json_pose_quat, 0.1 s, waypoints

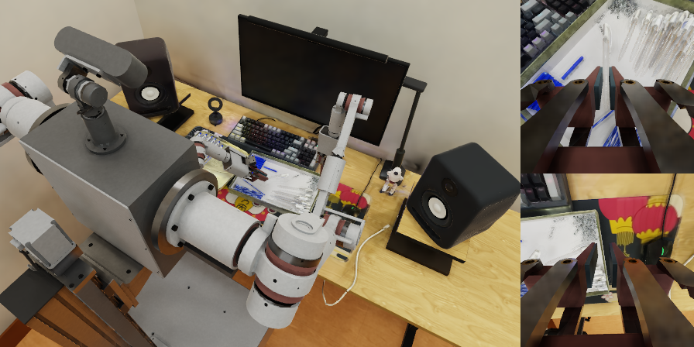R 548 -245 110, -1 -1 -100, 0 -100 1, 15. L 462 -45 48, 49 -45 -75, -73 -68 -7, 8. Camera -233 -467 1081, 53 33 -78, 53 -85 0
{"right": {"position": [0.548, -0.245, 0.110], "rotation": [0.005, 1.000, 0.001, -0.006], "gripper": 0.015}, "left": {"position": [0.462, -0.045, 0.048], "rotation": [0.113, 0.851, -0.386, 0.338], "gripper": 0.008}}

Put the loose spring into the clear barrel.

{"right": {"position": [0.548, -0.244, 0.110], "rotation": [0.000, 1.000, 0.004, 0.000], "gripper": 0.014}, "left": {"position": [0.464, -0.011, 0.065], "rotation": [0.071, 0.813, -0.432, 0.384], "gripper": 0.000}}
